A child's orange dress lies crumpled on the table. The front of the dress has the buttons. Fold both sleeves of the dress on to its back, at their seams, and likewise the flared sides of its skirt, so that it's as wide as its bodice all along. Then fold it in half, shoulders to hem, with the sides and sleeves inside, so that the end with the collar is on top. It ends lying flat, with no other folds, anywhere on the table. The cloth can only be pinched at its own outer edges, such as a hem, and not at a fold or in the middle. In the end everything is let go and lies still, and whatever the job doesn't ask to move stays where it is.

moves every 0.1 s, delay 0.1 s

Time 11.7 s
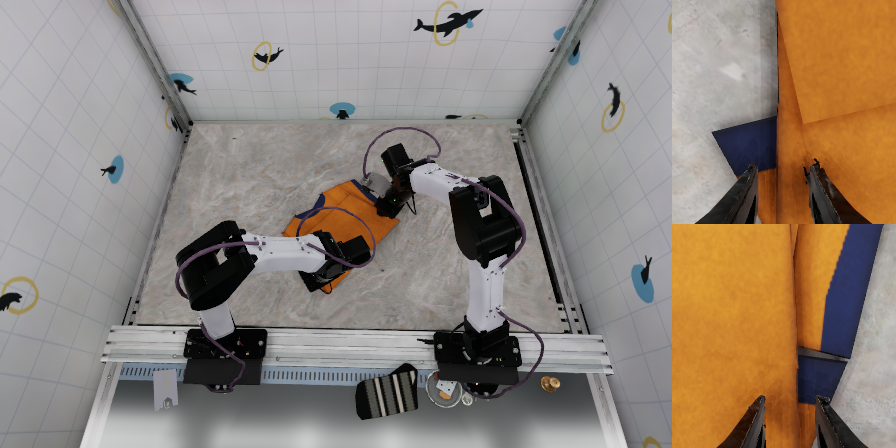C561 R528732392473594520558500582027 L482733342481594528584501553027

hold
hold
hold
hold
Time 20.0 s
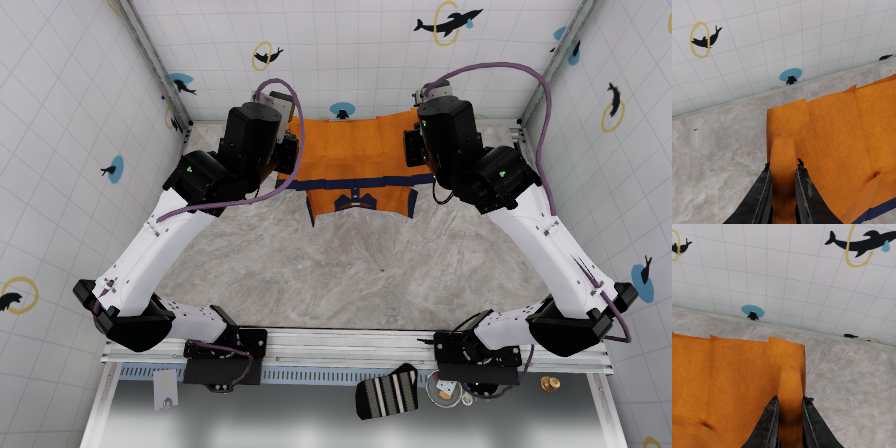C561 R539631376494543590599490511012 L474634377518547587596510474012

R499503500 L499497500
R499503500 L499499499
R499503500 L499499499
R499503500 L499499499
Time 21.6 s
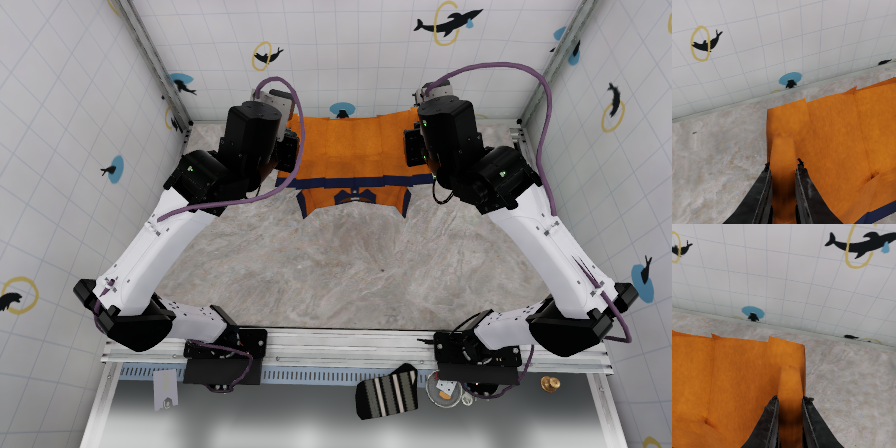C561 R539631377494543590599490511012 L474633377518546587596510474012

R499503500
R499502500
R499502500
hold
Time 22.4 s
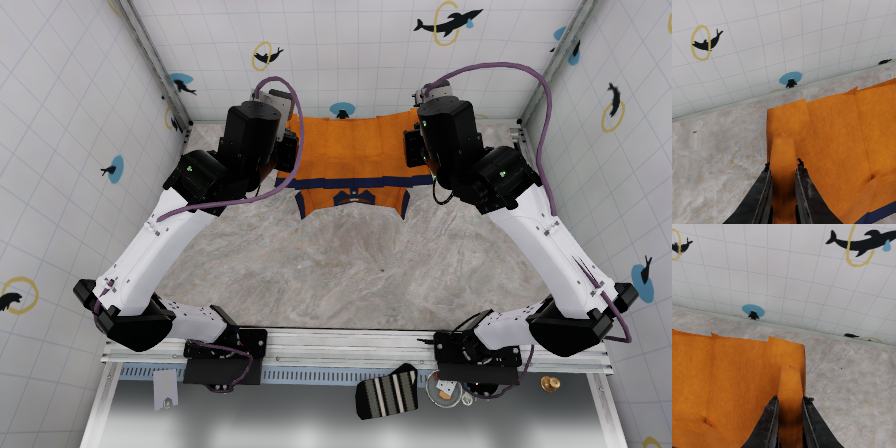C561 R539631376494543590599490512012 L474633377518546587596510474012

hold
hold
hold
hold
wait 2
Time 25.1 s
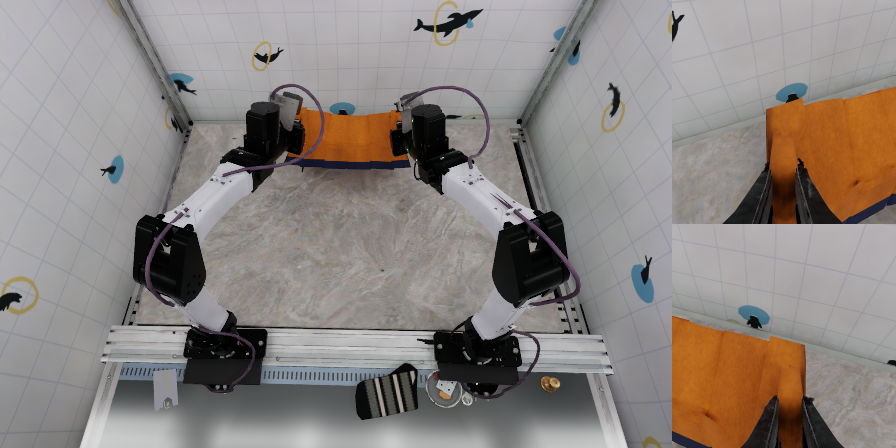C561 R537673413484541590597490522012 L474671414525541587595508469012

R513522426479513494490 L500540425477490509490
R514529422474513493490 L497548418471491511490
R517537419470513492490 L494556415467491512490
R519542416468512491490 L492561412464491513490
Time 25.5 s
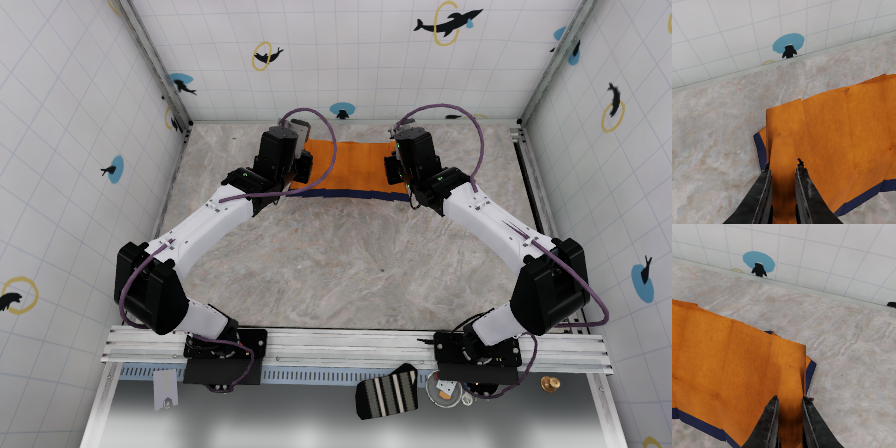C561 R534679391491560579598491518012 L476676392516558579596509474012

R520539418467510492490 L489559414463493511490
R521533421468509495490 L488552417463495508490
R520524431471507500490 L487540427466497503490
R516516438473504506490 L490531433469499497490
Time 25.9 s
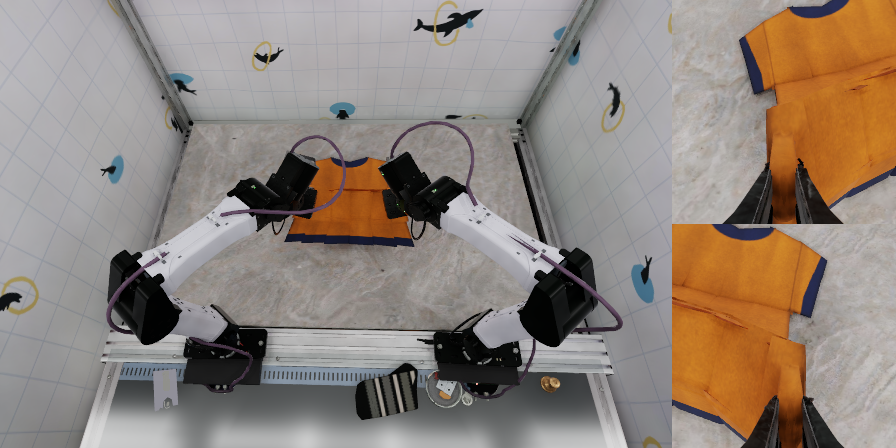C561 R536691369499583556598491516012 L474688371507581558597509476012

R511509456481503506490 L495522451477500496490
R508505471488502504490 L499517465483502497490
R507505482493502502490 L500517476488502500490
R507504488495502501490 L501516481490503501490
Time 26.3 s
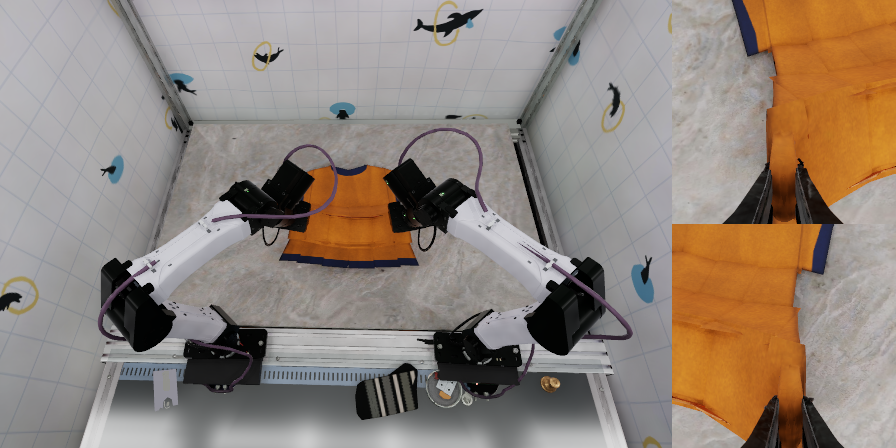C561 R537692361494589545599499516012 L472690362510588547597501478012

R507502490496502500490 L501514484492503501490
R507501491497502500490 L501514485492503501490
R507500493 L500512487494503502490
R505500495 L500511490495502502490
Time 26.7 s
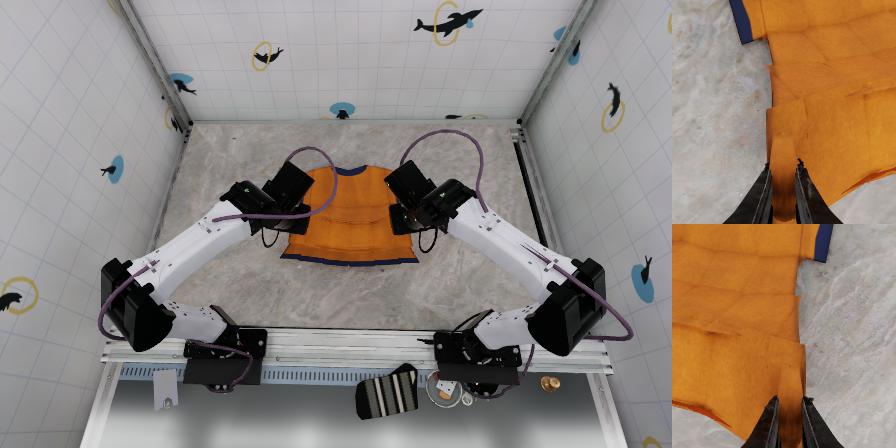C561 R538692359494590543599500515012 L473692360510590543597500476012

R503500498 L499507494497501501490
R502501500 L499504497
L500502499
L500500501
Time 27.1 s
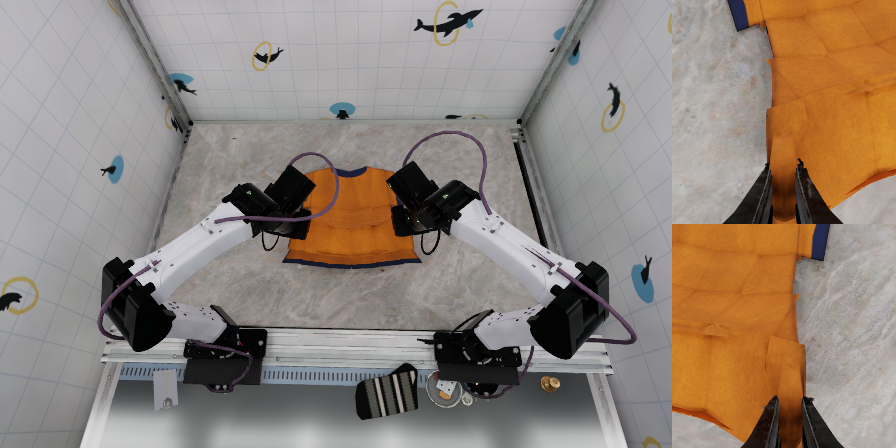C561 R539692358494590542599500514012 L472694358510591540597501475011

hold
hold
hold
hold
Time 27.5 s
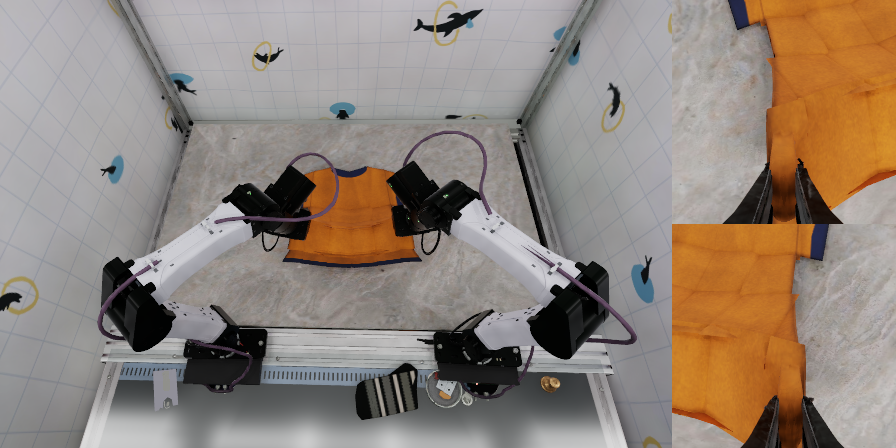C561 R539692358494590542599500514012 L472694358510591540597501475011

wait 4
R499515504506499501490 L499513504506500499490
R498527506511499501490 L499526507511501498490
R497525508512499502490 L499526508512501498490
R493511519521499505490 L503516517520502495490
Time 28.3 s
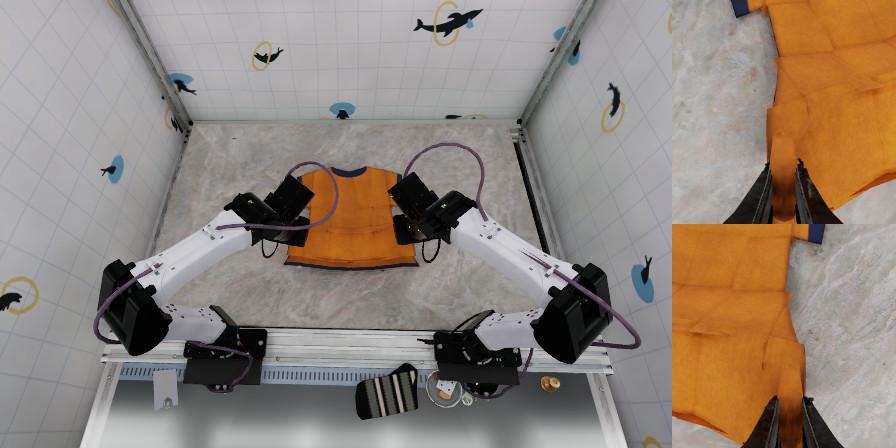C561 R541703355496591541599498514012 L470703355508591540597502475011

R489502526529498507490 L507506525527503492490
R490496522526498506490 L506501523524503493490
R490491524527497506490 L508496525526503493490
R489487528530497507490 L510492528528504492490
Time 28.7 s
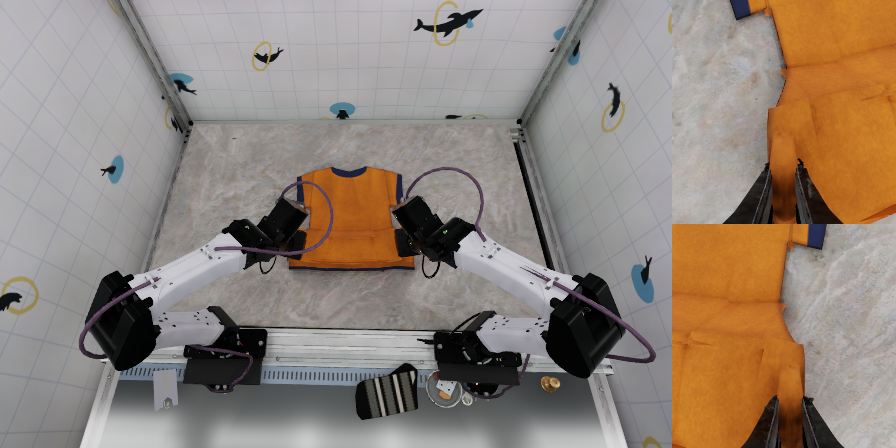C561 R541708358492582556599500515012 L470709358515583554596500474011

R491489523526498505490 L507493522524503494490
R490486522526498505490 L507490522524503493490
R489482524526498506490 L508486523525503493490
R491484521526498506490 L506489521525503493490
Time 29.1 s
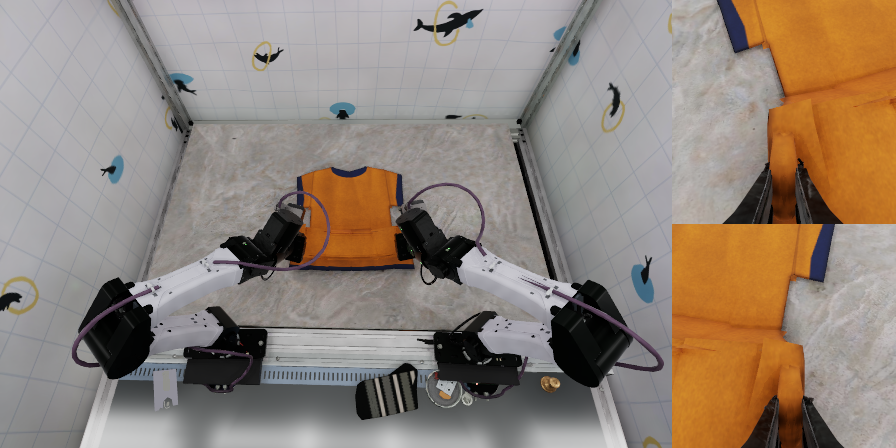C561 R541712361488571569598499518012 L470712361521572566596500470012

R492483520526499506490 L506488520525503493490
R491481520526499507490 L506485521525502492490
R491479520526499507490 L506483521525502492490
R491478519524499507490 L505481520523501493490
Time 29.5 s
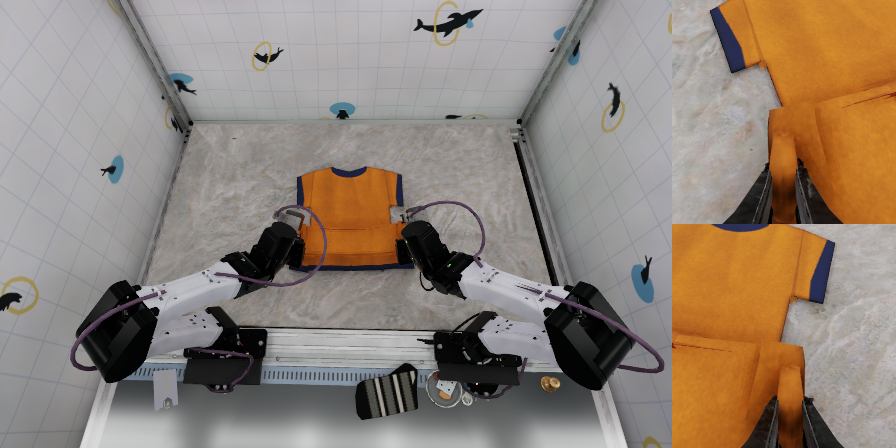C561 R541714363484559579598499520012 L470715363527560575594500467012

R491477516519499505490 L504480518518500494490
R492478514514500504490 L503482515513500496490
R493480511510501503490 L502484512510499498490
R495485508508501502490 L500489509508499499490
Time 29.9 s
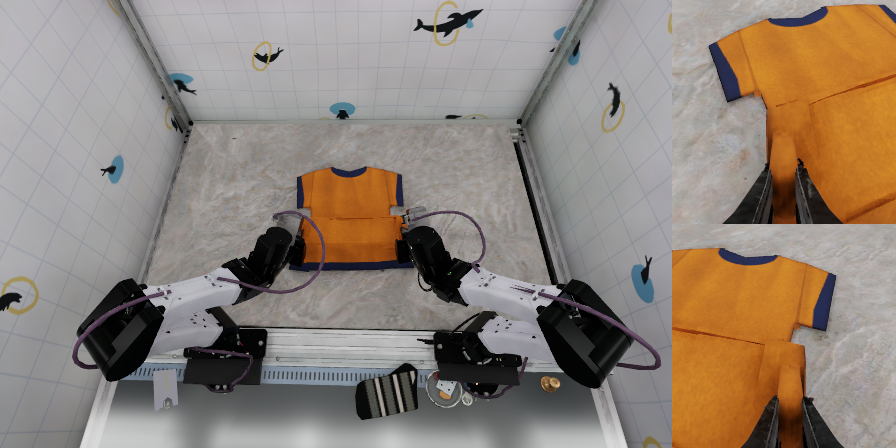C561 R540712365481549585598500521012 L472712365531551580594499465012

R496488507506501501490 L498492508506498500490
R496489507506501501490 L498493507506498500490
R497490505505501501490 L498494507505498500490
R497491504504501501490 L498494505504499499490
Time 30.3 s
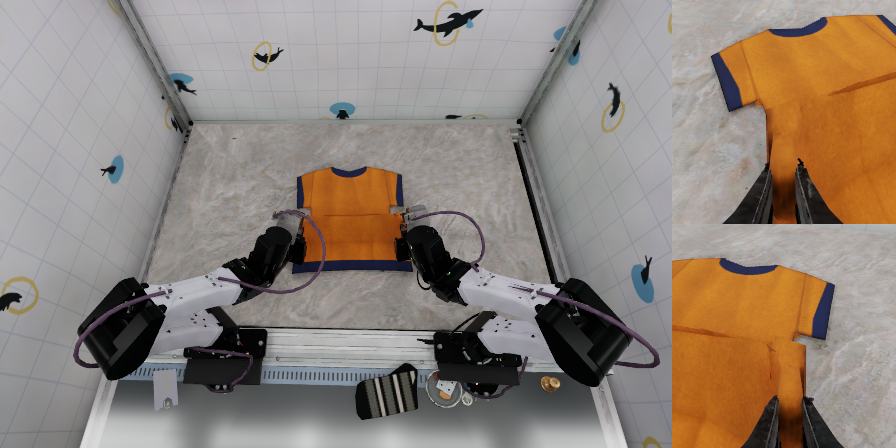C561 R540711366482547587598499521012 L472712366530549582594500465012

R498493503503500501490 L499495504
R498495502 L499497502
R499497501
hold
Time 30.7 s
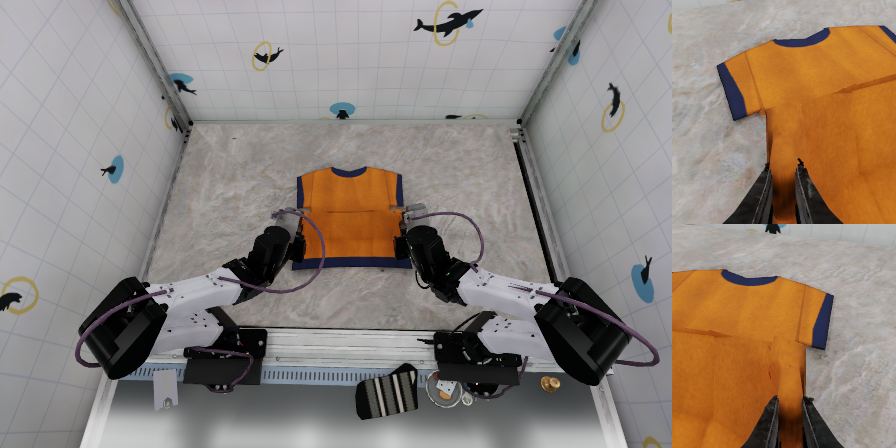C561 R539709367482544588598499520012 L472710367530546583594500466012

hold
hold
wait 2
R499513495498500500490 L501515494498498502490
R499528490496501499490 L501529489497496504490
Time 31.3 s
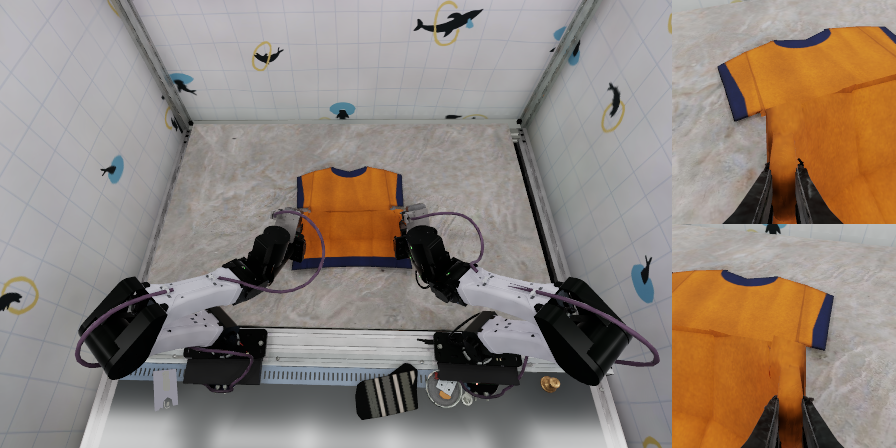C561 R539709367482544588598499521012 L472711367529546584594501467012

R500528490496501499490 L500528490497496504490
R504535485491502498490 L501527487493496503490
R505533483488504499490 L502521487491495502490
R504533480482504498490 L503522484485495503490
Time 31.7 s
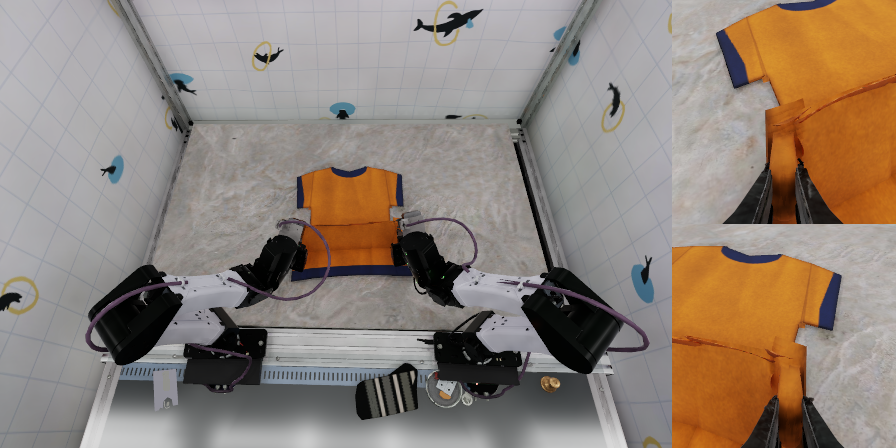C561 R537716364482549585598499522012 L471720363525552582595505468012

R506535478476504495490 L501525482479495506490
R507530479474505494490 L501520483476494507490
R504527478472503494490 L501518481475495507490
R505531474469502494490 L500522477472497508490
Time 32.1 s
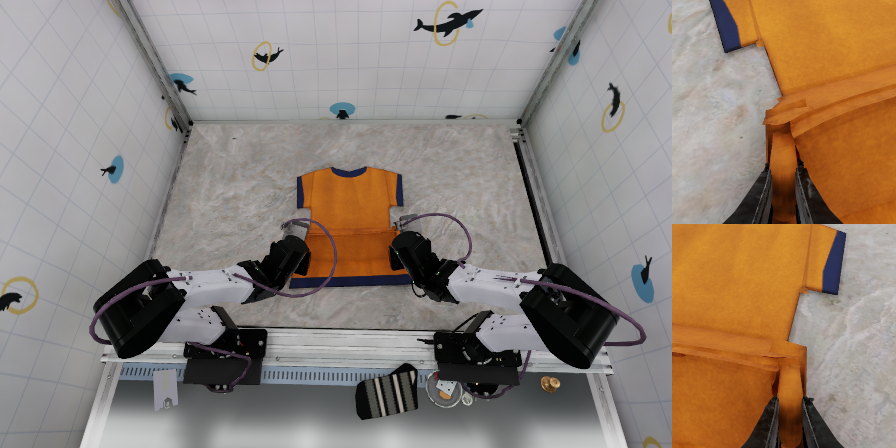C561 R537721361487563576598500517012 L472724361518566573596504473012

R507533471467502493490 L498525473470498509490
R508533470468502493490 L498524473471498508490
R509530472471502494490 L497520474473498507490
R510527473474503495490 L497517476476498506490
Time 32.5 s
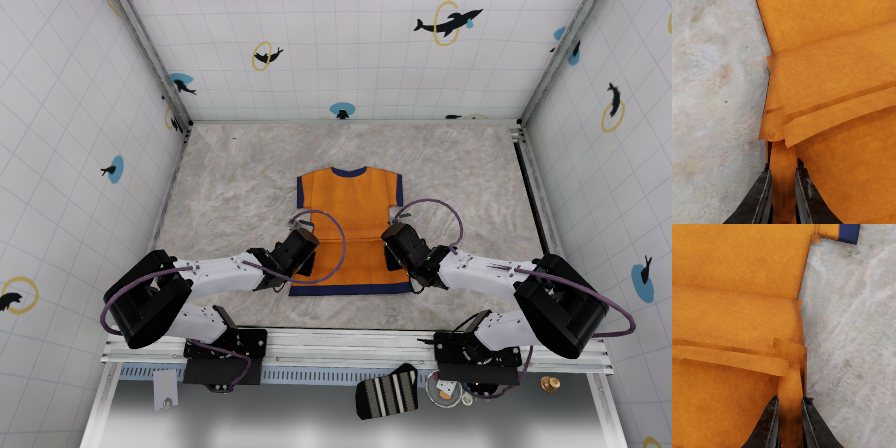C561 R536726357490580560598499518011 L473729356512581557596505473012

R510521477480502496490 L497513480482498505490
R509518479481502497490 L496511482483497505490
R508517480481502497490 L496510483483497505490
R507517481480503496490 L498510484482497504490
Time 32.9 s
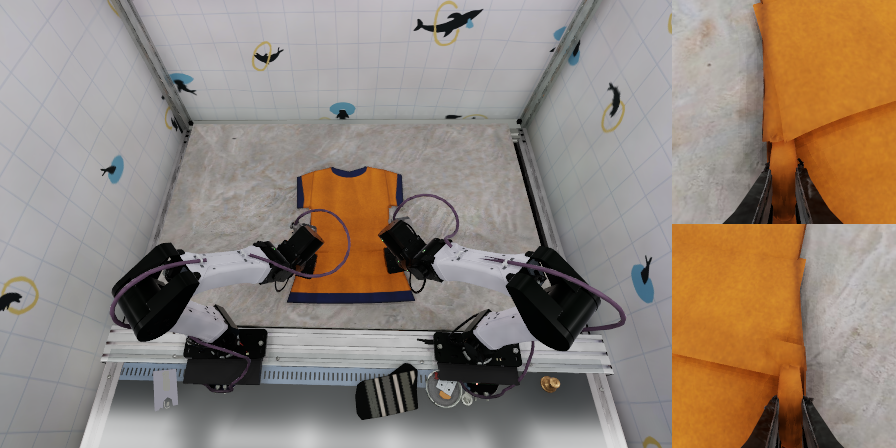C561 R537729355492587549599499517011 L472732353508588547596506473012

R507516480480503496490 L498509484482497504490
R508514481484503497490 L497507485485498504490
R509512482487502498490 L497505486489498503490
R509511483489502498490 L496503488491498502490
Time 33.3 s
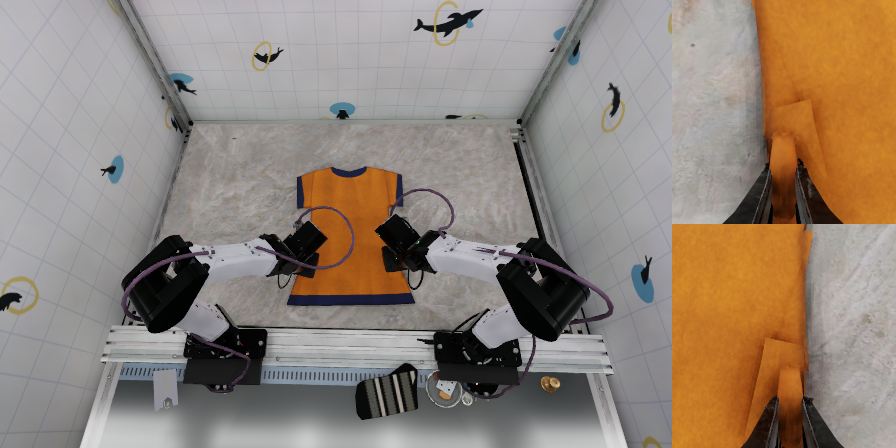C561 R536731353494591541599499516011 L473733352506592539596505474012

R509510485490502498490 L496503489492498502490
R509509486491502498490 L497502490493498502490
R508509487491502498490 L497502490493498502490
R507508488493502498490 L497502491494499502490
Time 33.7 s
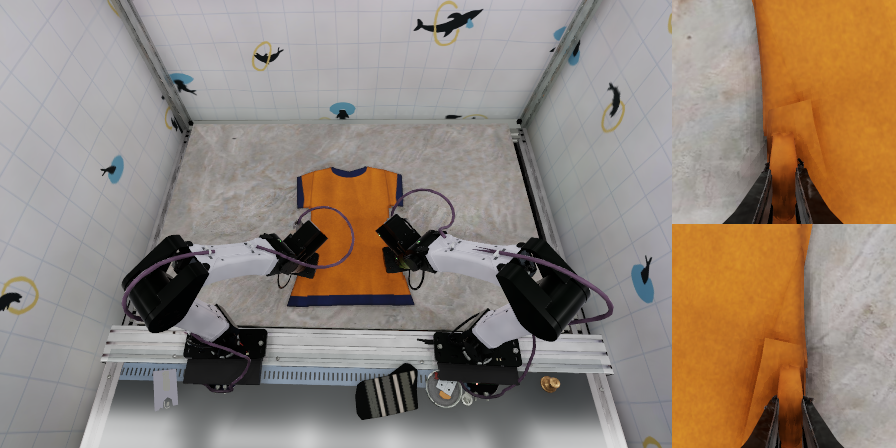C561 R537732352494592538599500516011 L473733351506593537597504475012

R505505491495501498490 L497502492495500502490
R503502495497501499490 L497502494496500502490
R501501498 L498502496
L499501499
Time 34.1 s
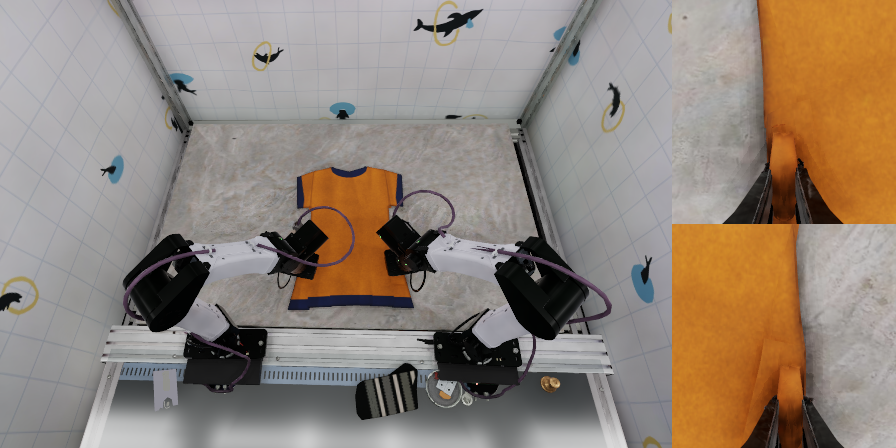C561 R538733349496594533599499514011 L472734349504594533597504475012

hold
hold
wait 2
R501489495501500500519 L499489495501500500518
R502479489501500500519 L498479488501500500518
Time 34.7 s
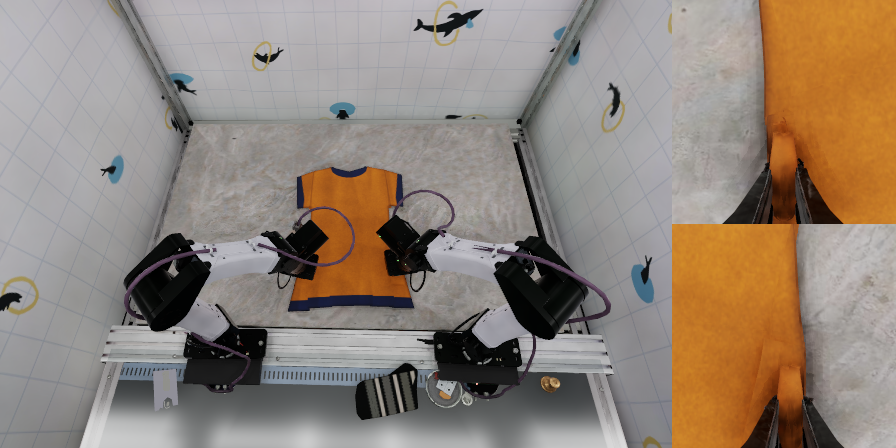C561 R538733349496594533599499514014 L472734349503595532597505475014

R505475474501499500515 L495474473501499499515
R507473462 L493472461502499497500
R511482455501498499500 L489481454501498498500
R518495453500499497500 L481494452499496500500
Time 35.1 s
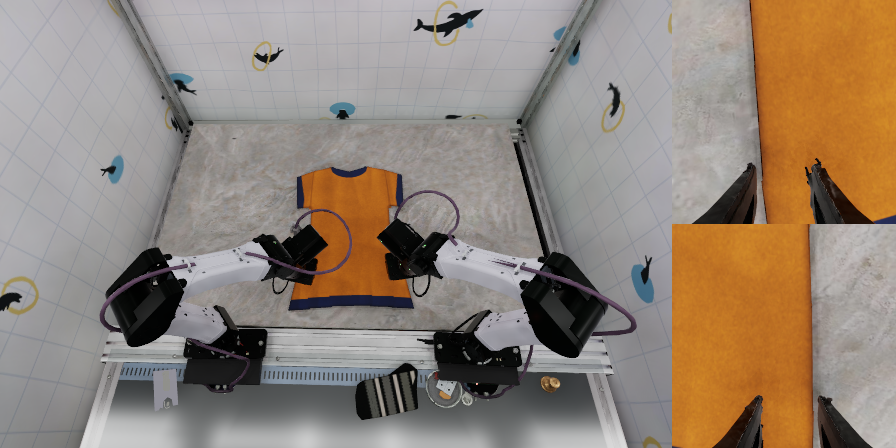C561 R536724341490593534598504517029 L474724340510594534596499473028

R523503458499501494500 L475504458498495503500
R522504466500502494500 L475504465499494504500
R518502481501503495500 L480503480501495503500
R516503491502503495500 L484503491502495503500
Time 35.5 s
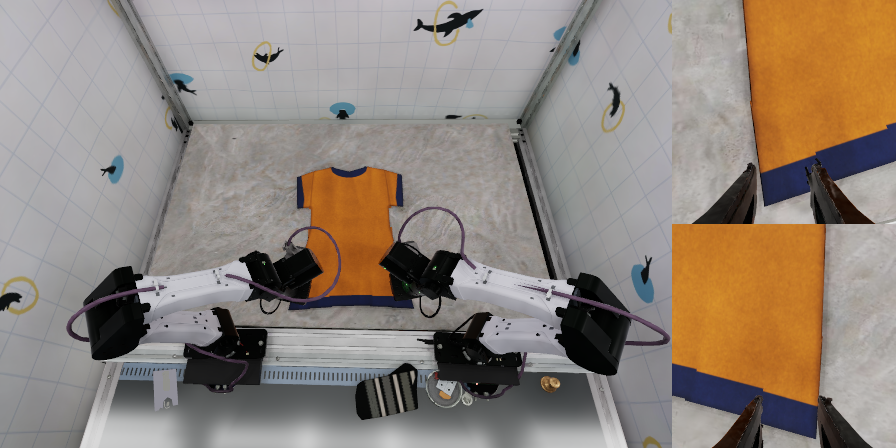C561 R538723329490594531598504519029 L470724328511595530597497474028

R514504497502502496500 L485505498503496504500
R512504498503501496500 L488505499503498504500
R511504499503500496500 L489505500503499503500
R510503499503500497500 L489505500503499503500
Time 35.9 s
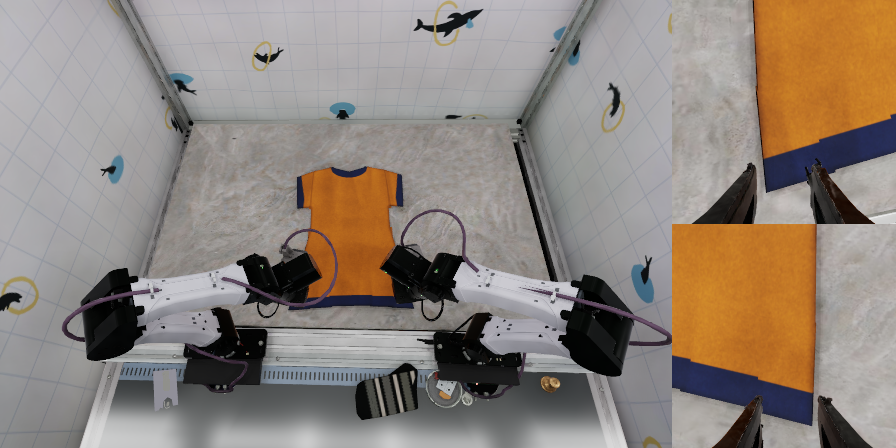C561 R540724328492595531598502517029 L469724327509595530597498477028

R508502500503500497500 L492503500503500502500
R505501501 L496500501
R502501501
hold
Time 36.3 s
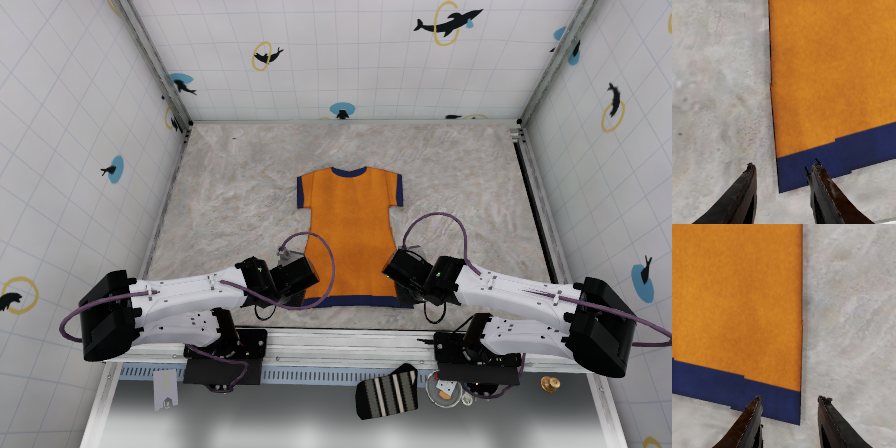C561 R542724328495594533599499517029 L467725327507594533597500478028

hold
hold
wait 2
R501508499499501501500 L500508500499498500500
R501514498499502501500 L500514499499496500500
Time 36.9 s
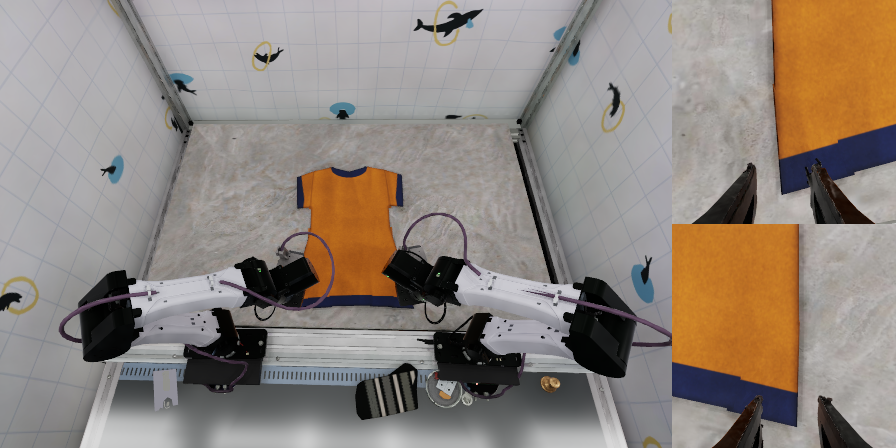C561 R542725328496594533599498517029 L466725327506594533597501478028

R501517498 L501518500500494500500
R496514500501503502500 L505516502500494499500
R493511502501502503500 L509513504501496497500
R493510503501501503500 L510510505502497496500
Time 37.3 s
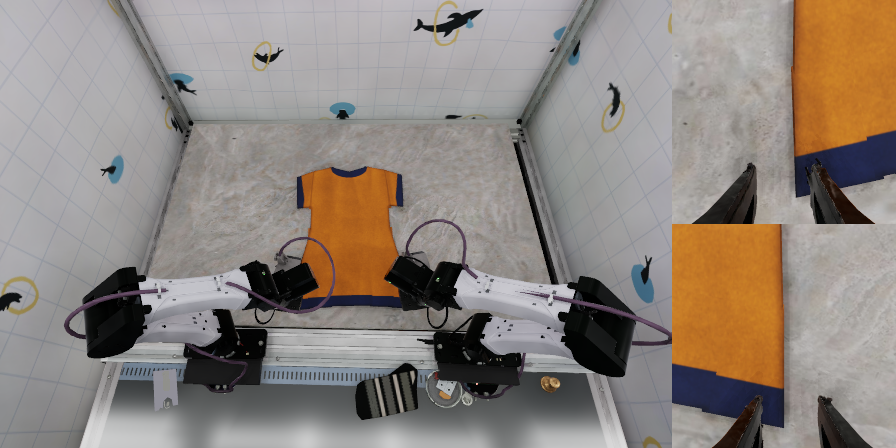C561 R545730326498595532599497515029 L464730326501595531598505482028

R494508504502501503500 L509509504502498496500
R494508504501501503500 L509509504502499497500
R494509504 L509509504501499497500
R493509504 L509509504501499497500
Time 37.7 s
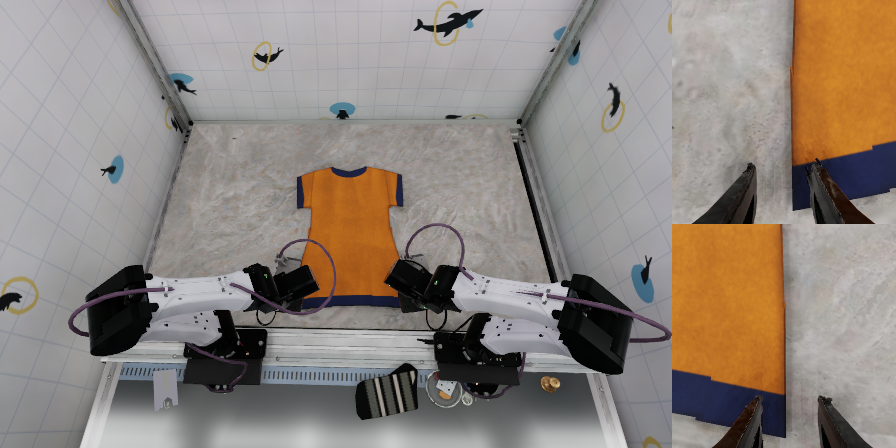C561 R544733326498595532599497515029 L464733326502595532598504483028

R494506504 L508507504501499497500
R494503504 L508504504501499497500
R494501504 L508502504501499497500
R495501503 L507502503
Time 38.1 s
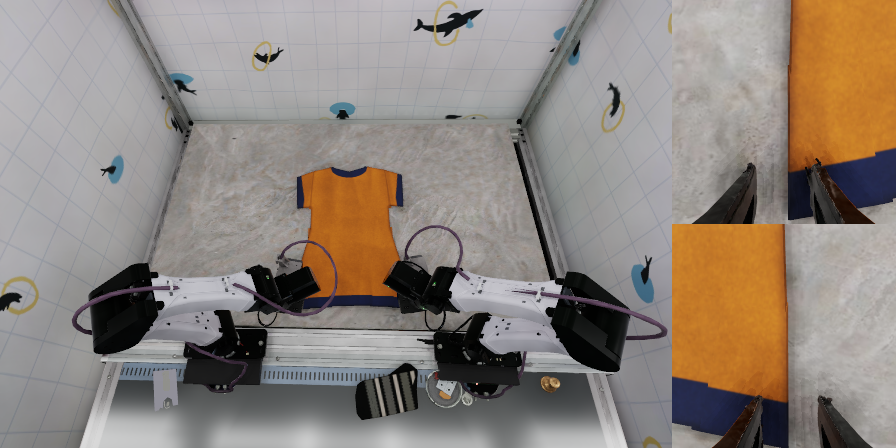C561 R544734326497594533599498515029 L464734326503595532598503483028

R496501503 L506502503
R496501503 L506502503
R497501502 L505501502
R497501501 L504501502
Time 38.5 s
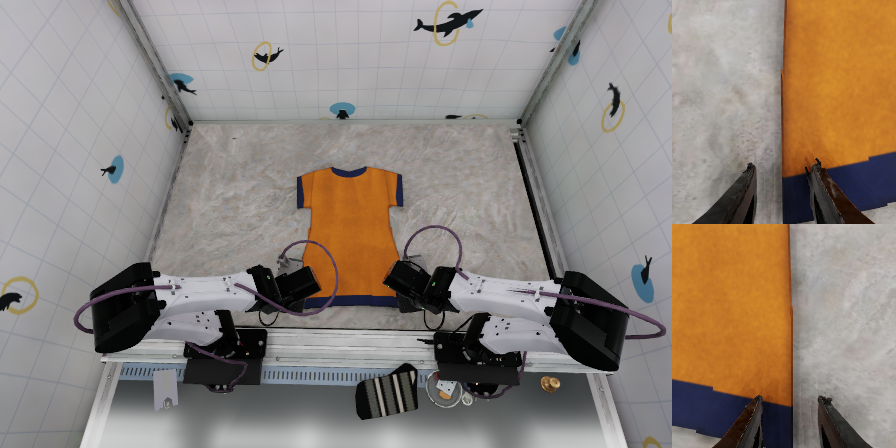C561 R543734327496594533599499515029 L465735327503595532599502483028

L502500501
hold
hold
hold
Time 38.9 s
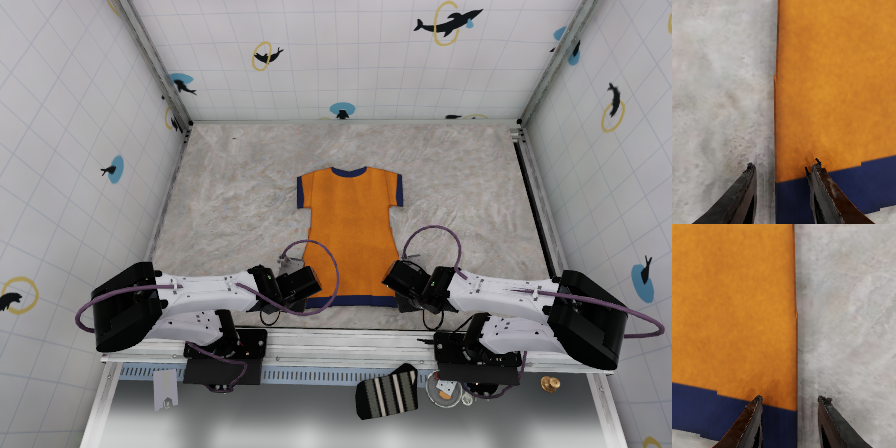C561 R543734327496594533599499515029 L466735327504594533599501484028

hold
R500500499500500500471 L500500500500500500472
R500500499500500500471 L499500500500500500472
R500500499500500500490 L499500500500500500489
R501500500500500500490 L499500500500500500490
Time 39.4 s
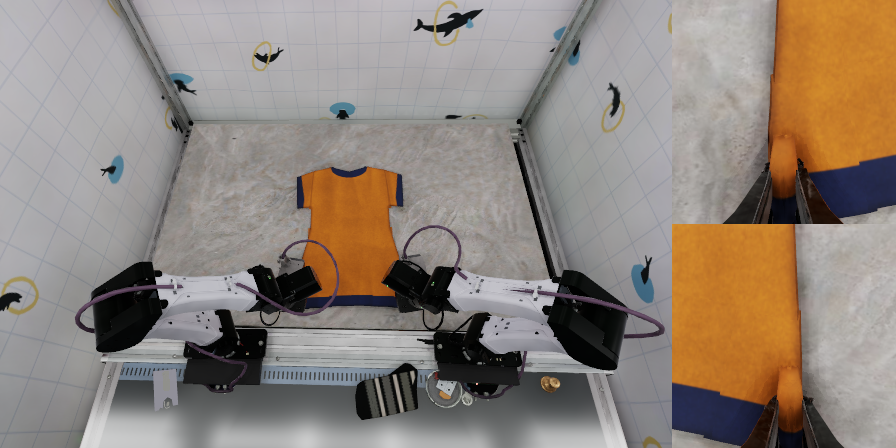C561 R543734327496594533599499514012 L466735327504594533599501484011

R501500500500500500490 L500500499500501500490
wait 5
R500499500499500507490 L502484501496498506490
R501498500498500514490 L504470501492497513490
R499497500497499515490 L506468501492497513490
R494496499497497517490 L508468498490495516490
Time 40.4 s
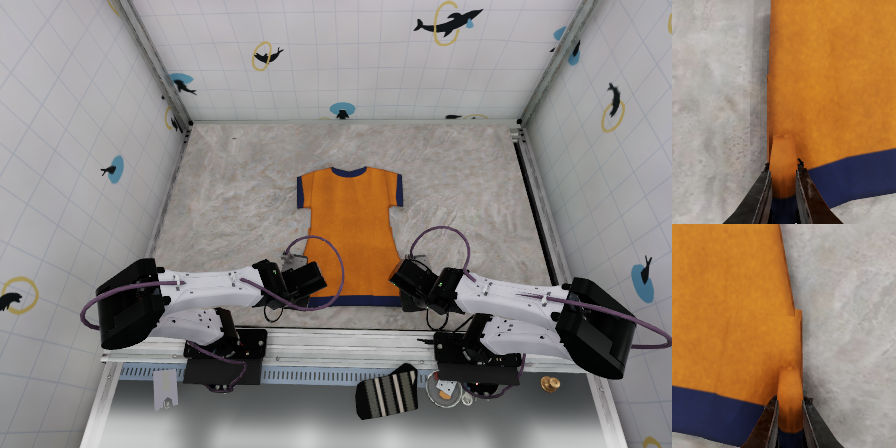C561 R546734327489594533599508510012 L471728329500595531599505484012

R491496498496495519490 L503471493488492521490
R492497498496495518490 L504473493489492520490
R490496498498494513490 L513480492491490519490
R488496498499493508490 L514489489492489519490
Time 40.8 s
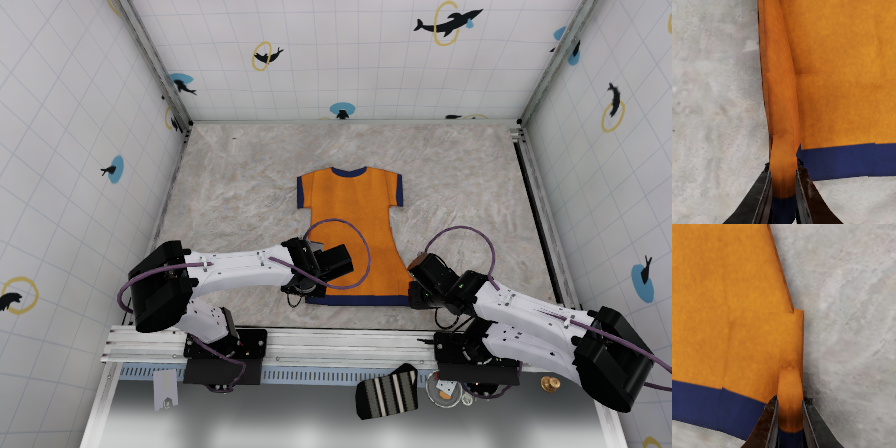C561 R546734328477592531597522509012 L477720331486596525598517490012

R489497498499494505490 L517494490493489518490
R490497499500495504490 L508495491495491514490
R492497500500496504490 L502499491496491511490
R494497501501498503490 L500503491497491509490
